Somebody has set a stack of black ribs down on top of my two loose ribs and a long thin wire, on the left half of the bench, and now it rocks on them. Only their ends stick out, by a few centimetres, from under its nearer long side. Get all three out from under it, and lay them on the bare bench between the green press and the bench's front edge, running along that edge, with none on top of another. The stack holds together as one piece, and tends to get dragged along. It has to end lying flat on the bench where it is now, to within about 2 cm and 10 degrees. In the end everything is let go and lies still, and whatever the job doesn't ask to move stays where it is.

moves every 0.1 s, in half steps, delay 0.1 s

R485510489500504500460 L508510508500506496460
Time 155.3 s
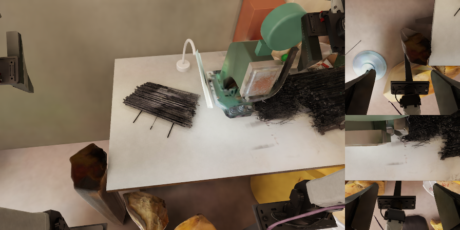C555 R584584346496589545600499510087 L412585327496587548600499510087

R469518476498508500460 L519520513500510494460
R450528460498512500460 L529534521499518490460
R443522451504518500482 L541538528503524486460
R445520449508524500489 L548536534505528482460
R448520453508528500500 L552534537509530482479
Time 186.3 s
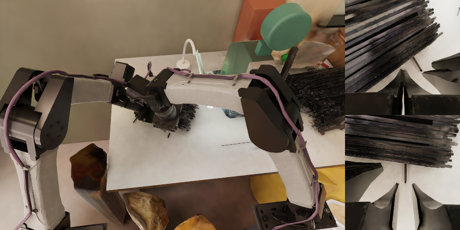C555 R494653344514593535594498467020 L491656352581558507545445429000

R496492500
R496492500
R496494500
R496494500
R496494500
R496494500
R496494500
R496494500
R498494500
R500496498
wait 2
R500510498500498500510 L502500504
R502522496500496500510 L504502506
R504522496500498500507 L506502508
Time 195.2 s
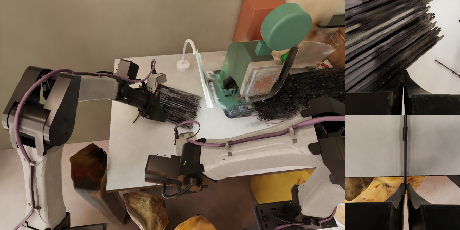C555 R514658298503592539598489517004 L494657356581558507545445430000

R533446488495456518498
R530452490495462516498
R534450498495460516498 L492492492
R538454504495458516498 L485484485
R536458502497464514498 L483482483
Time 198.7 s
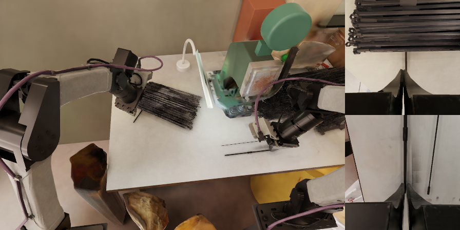C555 R580660325463593494488501599004 L466656362521592534589497454000

R497494522508500504498 L491470484
R497498522508500504498 L491474486
R497498522508500504498 L493482488
R497498522508500504498 L496496490
R497498522508500504498 L496506490
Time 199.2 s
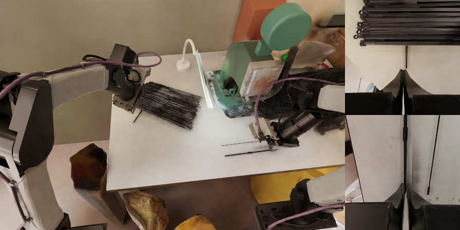C555 R580660325462593494488501599004 L465652361520591536590498456000

R497498522508500504498 L497508490
R497498522508500504498 L498508492
R497498522508500504498 L498508492
R497498522508500504498 L498508492
R497498522508500504498 L498508492
R497498522508500504498 L498508492
R497498522510500503498 L498508492
R497498522510500503498 L498506494
R497498522510500503498 L498508492
R497498522508500504498 L498506494
R497498522508500504498 L498506494
R497498522510500503498 L498504496
R497498522510500503498 L498504496
R497498522510500503498 L498504496
R497498522510500503498 L498504496
R497498522510500503498 L498504496
R497498522510500503498 L498504496
R497498520508500504498 L498504496
R497498520508500504498 L498504498
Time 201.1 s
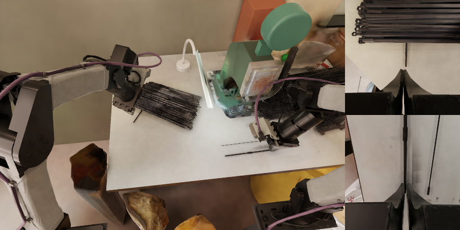C555 R580659325462592494488502599004 L465652360519592535590498456000

R497498522510500503498
R497498522510500503498
R497498522510500503498
R497498522510500503516 L500500500500500500530
R497498522510500503516 L500500500500500500530
R497498522510500503513 L500500500500500500522
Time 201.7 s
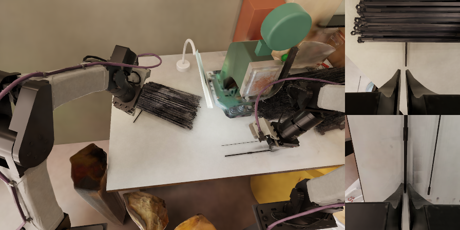C555 R580659324463592492488504599016 L465653360519592535590498456029

R496498530514500505500
R496498532514500505500
R496498530514500505500
R496498530514500505500
R496482530514500505500
R496464530514500505500
R495446528514500505500
R495426528514500505500
R483410515514502505500
R468400496510502505500
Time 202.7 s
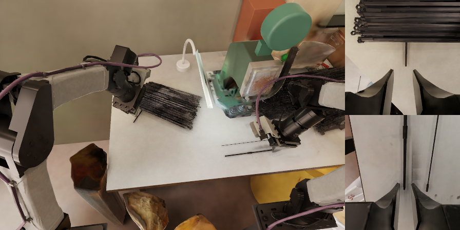C555 R580656327463593494487501599018 L465653360519592535590498456030

R453416482506516508500
R445432479502530508500
R429450476503544510500
R412462468501550514500
R423470476503546514500
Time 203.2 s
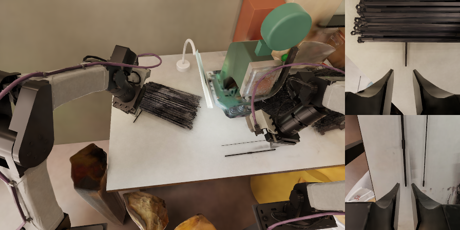C555 R571648321464593500497499600018 L465653360519592535590498456030

R421468488507550514500
R416468492509554516500
R422470494509548514500
R420468496511552515500
R416468498511556515500
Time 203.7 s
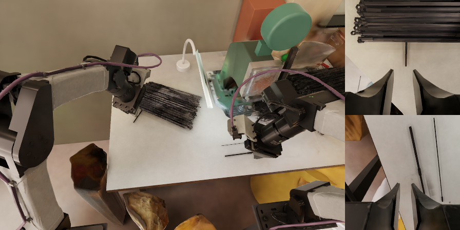C555 R558648315465593506519501598018 L465653360519592535590498456030

R422468500511550515500
R416464502513554517500
R412464502513560517500
R416466502513552519500
R414466504511558521500
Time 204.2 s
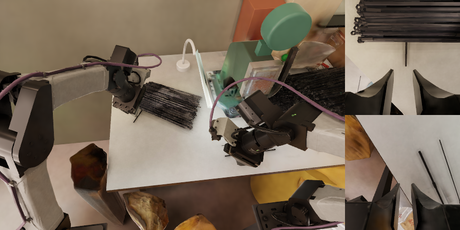C555 R543647310469593517542498591018 L465653360519592535590498456030

R406466509511562521500
R418466510511550519500
R407456519513554523500
R395446529515560529500
R381446530515564529500
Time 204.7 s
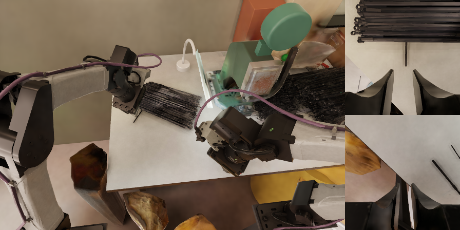C555 R534649307477594525562494578018 L465653360519592535590498456030

R379450530516566531500
R382452538514564535500
R382452542514562541500
R378452552515554549500
R375450558515546557500
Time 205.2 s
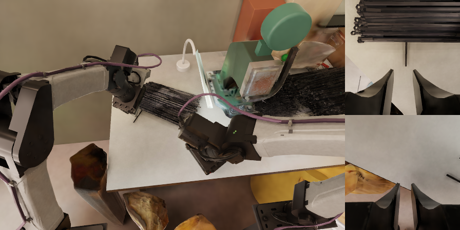C555 R518650311483591537584495553018 L465653360519592535590498456030

R392448551513534553500
R391446560513532555500 L500502500
R387444572513532557500 L502504500
R395444569513528553500 L502504500
R400442581515528555500 L502504500
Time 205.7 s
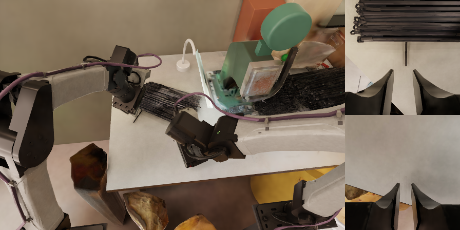C555 R507652319474586544592508538018 L464653359519592535590498456030

R398438587515528559500 L504506500
R404436585515526555500 L504506502
R402436591515526557500 L506506504502498500500
R399432597517526559500 L508504506
R405430595517524557500 L506506506
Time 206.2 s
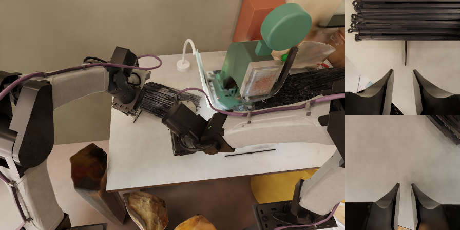C555 R498654330468580551594523524018 L465654359518592534590498456030

R403430599517526561500 L506506506
R401426603517528565500 L506508506
R412424587517522557500 L506506508
R414426584517518549500 L508504510
R416428580516512543500 L507502512
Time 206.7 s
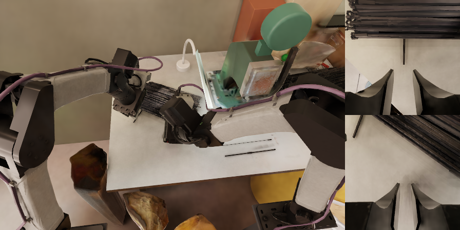C555 R491657342462572558592538512018 L465654358518593533590498456030

R422428574514510539500 L507502512
R433436567514506533500 L507502514
R441444559511504529500 L507502514
R439448555509502528500 L507502514
R444452547509500524500 L507502514
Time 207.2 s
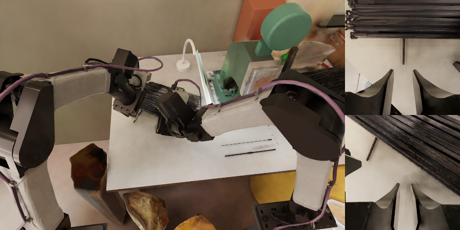C555 R484657351460567563589544510018 L465654357518593533590498456030

R450456539507500522500 L507502514
R456460532505498520500 L505502512
R458462532505498520500 L504504508
R462466532505498518500 L502504504
R461470530503498516500 L500506502
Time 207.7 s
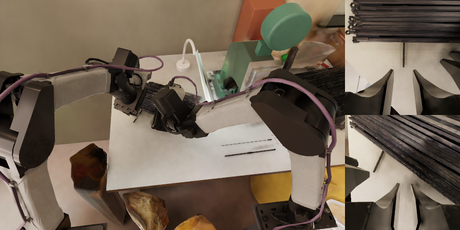C555 R481657355458564564588547510018 L466654359519592535590499456030

R463472526503496514500 L500506502
R467472520503496514500 L500506500
R473472515501496512500 L500506500
R475472511501496512500 L500506500
R475472511501496512500 L500506500
